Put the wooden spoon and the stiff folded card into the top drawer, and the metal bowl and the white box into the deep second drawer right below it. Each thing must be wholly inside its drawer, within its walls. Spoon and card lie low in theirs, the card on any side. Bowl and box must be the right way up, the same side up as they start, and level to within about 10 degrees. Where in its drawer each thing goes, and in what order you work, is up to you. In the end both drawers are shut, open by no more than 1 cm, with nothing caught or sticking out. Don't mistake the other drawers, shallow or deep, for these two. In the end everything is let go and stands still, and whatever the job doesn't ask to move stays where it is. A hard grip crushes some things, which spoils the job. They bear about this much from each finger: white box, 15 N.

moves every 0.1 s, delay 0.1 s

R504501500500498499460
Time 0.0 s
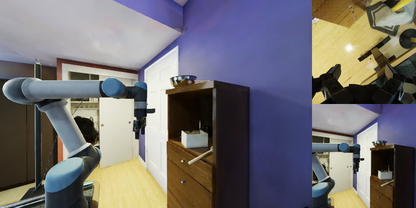C501 R479553393500600499480499402085

R508502500500495499460
R519506499501489497460
R529509498501483496490
R542514497502475494460
R552517497502469492474
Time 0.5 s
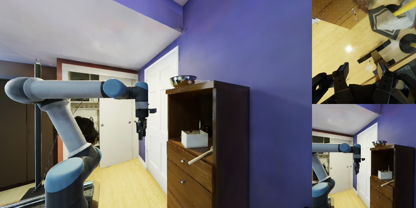C501 R484553393503600499490500401045

R559520496503466488485
R564522496504465484485
R566522496506467479500
R566522497507469475500
R563521497509473471500
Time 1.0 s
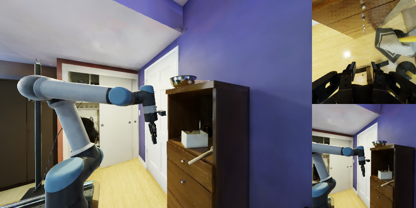C501 R503559392518598507525503403030

R560520497510476469500
R552517498510481471500
R544515498510484473500
R533512499508489479500
R524510499506492484500
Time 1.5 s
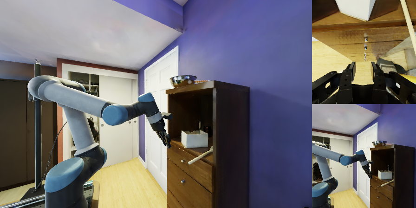C501 R521564392545586525547501412030

R514507499504495490500
R507506500503497495500
R503505500502498498500
R501504500
R500504500
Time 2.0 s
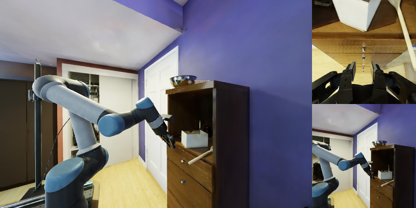C501 R524564391550582529550500413030

R499504500
R499503500
R499503500
R499501500
hold
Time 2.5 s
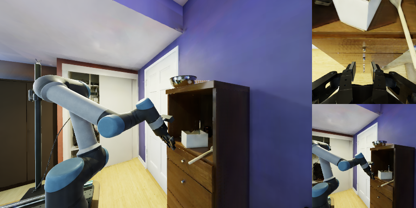C501 R523565391549582529550501414030

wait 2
R501506501
R502513502
R506533504499500500500
R510552506
R514575508498500501500
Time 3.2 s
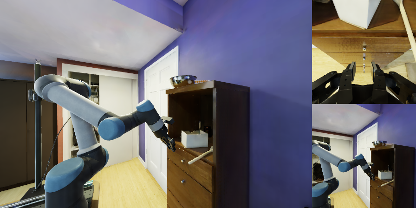C501 R524570392549582529550501413030

R517592510498500502500
R520602512
R521607513
R521598513
R520588513499500501500
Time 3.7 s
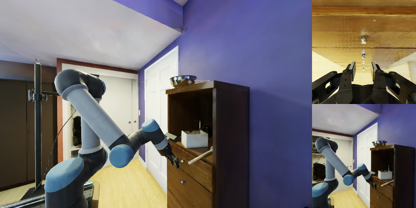C501 R530598395548583528550500413030

R516568511
R513551509
R509533507
R506519504
R504509503
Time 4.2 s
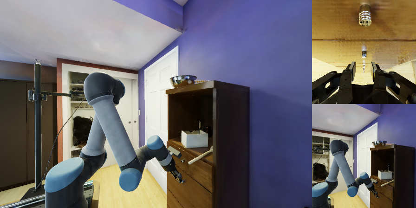C501 R534616398547584528550500413030

R503504501
R503501501
R503500500
R502499500
R502499500
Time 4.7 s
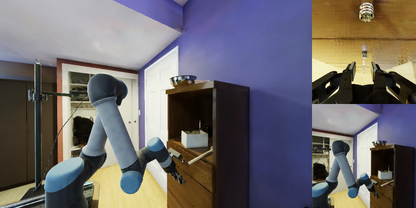C501 R535617398547584527550500413030

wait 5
R502504501
R505508503
R509515505
R513520506
R513521506
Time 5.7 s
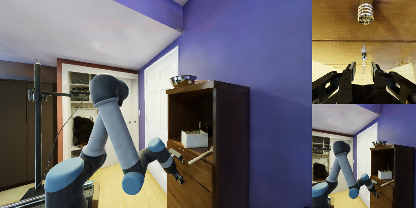C501 R537620399547584527550500413030

R513520506
R509515504
R506510503
R502506501500500500470
R500503500500500500470
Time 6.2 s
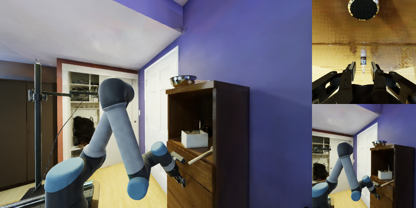C501 R540624400547584527550500413030

R498501499500500500470
R497501498
R495501497500500500483
R493501496500500500489
R484501491500500501489
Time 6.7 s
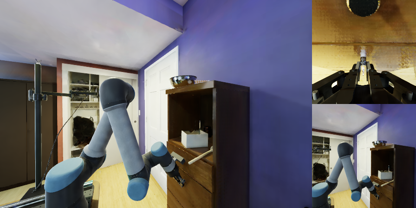C501 R539624400547584527550500414011

R475501486500500501489
R465501480
R458501476
R460501478
R465501480
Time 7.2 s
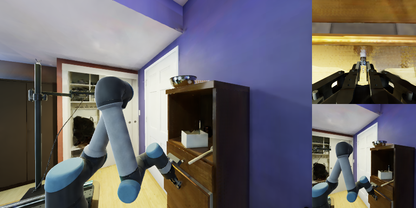C501 R530624395547584528550500414011

R475501486
R484500491
R490500495500501500519
R494500497500501500519
R496493498500501500519
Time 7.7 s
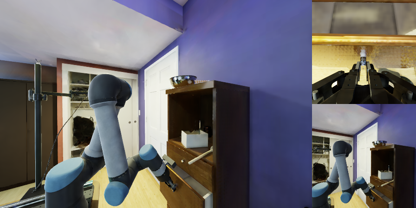C501 R525624392547584527550500414011

R497486498500500500519
R497465498500500500512
R497446498
R499435499
R501429501
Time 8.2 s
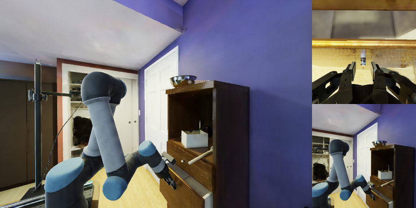C501 R525613391547584527550500413030

R512440507
R523452514
R535470520
R544484525
R540504523
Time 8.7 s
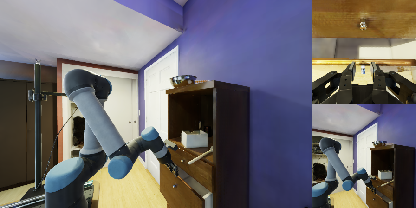C501 R532601395547584527550500413030

R533522520
R523529514
R514530509
R504523503
R496515498500500501500
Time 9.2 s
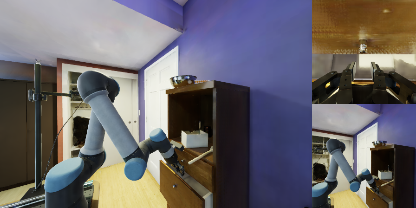C501 R538608399547584527550500413030

R489508494499500502500
R483505491
R474503485499500506500
R467502480499499509500
R455503472500499514500
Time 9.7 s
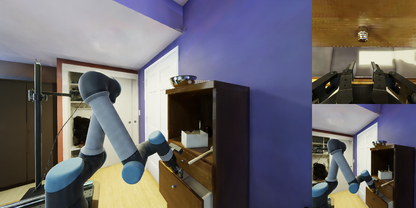C501 R534609397545585527550501413030

R446503466500498517500
R439503462500498520500
R434503459500498521500
R432503458499498522500
R431503458499498522500
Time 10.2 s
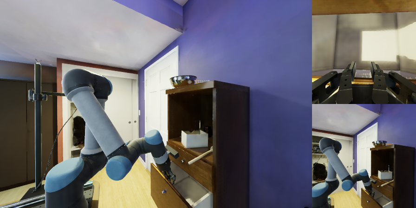C501 R517610386527592527551510414030

R435503461499498520500
R440503464500498519500
R452502472500499515500
R463501479500499512500
R475501486500500507500
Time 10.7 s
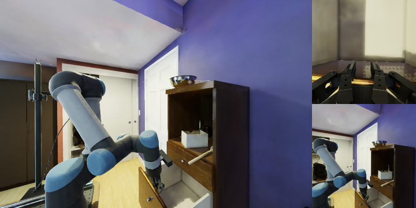C501 R500611375508596527549519415030

R485500492500500504500
R492500496
R496500498
R497500499
hold
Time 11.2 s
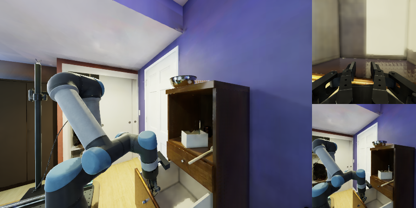C501 R496611373505596527549521415030

hold
hold
R502494501
R504488502
R510470506500498500500
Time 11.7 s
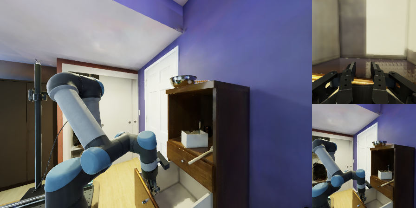C501 R496611373505596527548521415030

R516453509501497499500
R523440514502491496500
R527432517504486493500
R531431521506478489500
R533432523508472486500
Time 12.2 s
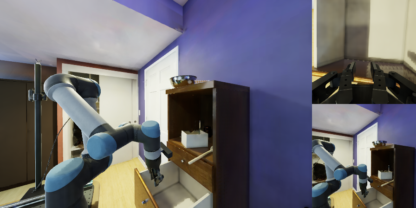C501 R501596376505596529556521420030

R534434525509468483500
R534435525510465482500
R534436526510464482500
R534437526511463481500
R535438526511463482500
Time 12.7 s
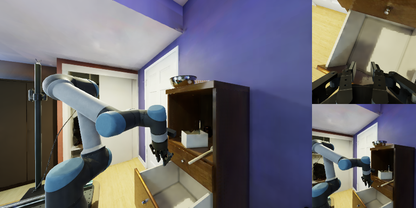C501 R511577383509591541583516446030

R535438526511463482500
R535438526511463482500
R535439526511463482500
R538441528510464482500
R542443530510466483500
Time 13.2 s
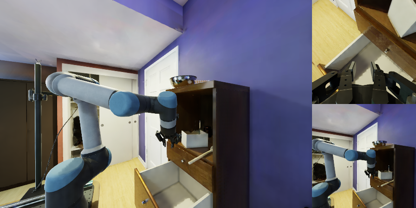C501 R522557391506583555599501487030

R552453535509471485500
R560461538507475487500
R563474539505482491500
R563484538504488494500
R552492532502493497500
